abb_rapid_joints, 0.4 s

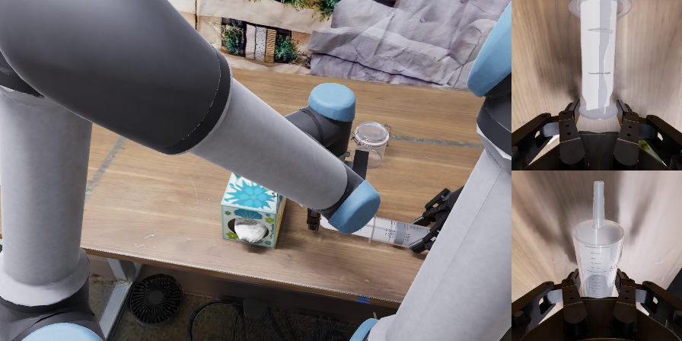R joints -211 -78 133 -132 -63 61, 432 -224 32, 5 49 -87, -100 9 -1, 46. L joints -226 -69 118 -139 -90 50, 451 -18 31, 0 0 -100, -100 9 0, 48. Camera -119 0 713, 70 13 -70, 18 -98 -1
T_ROB_R: MoveAbsJ [-211.2,-77.8,133.3,-131.8,-63.3,61.0], vmax, fine, tool0;
T_ROB_R: g_MoveTo 45.6;
T_ROB_L: MoveAbsJ [-225.6,-69.4,118.3,-139.3,-90.1,49.8], vmax, fine, tool0;
T_ROB_L: g_MoveTo 48.4;

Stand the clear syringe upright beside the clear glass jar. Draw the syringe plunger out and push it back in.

T_ROB_R: MoveAbsJ [-211.9,-79.6,132.4,-128.2,-63.4,60.2], vmax, fine, tool0;
T_ROB_R: g_MoveTo 5.7;
T_ROB_L: MoveAbsJ [-224.6,-71.1,118.1,-136.8,-90.3,50.9], vmax, fine, tool0;
T_ROB_L: g_MoveTo 8.3;
